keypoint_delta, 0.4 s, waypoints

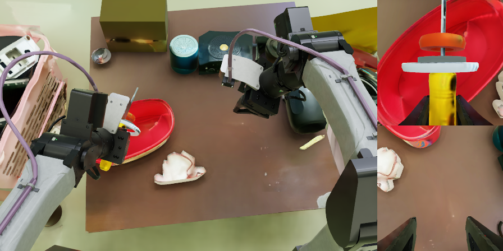R 115 681 361, -48 87 11, 25 1 97, 45. L -155 736 296, 15 87 46, 95 -1 -30, 22. Camera 852, 0 92 40, 100 -1 0

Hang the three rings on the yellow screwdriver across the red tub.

R500500500499500496501500504 L502526504474506496516506482
